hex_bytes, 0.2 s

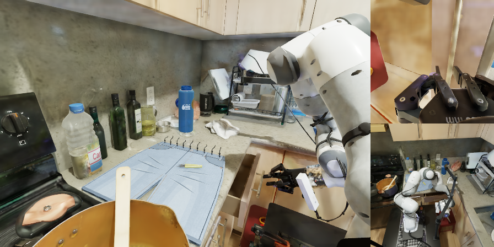R 385 523 683, -70 50 51, -45 -86 24, 34. Camera 432, 0 34 94, 100 -1 0

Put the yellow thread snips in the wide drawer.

8098088078008008009D7
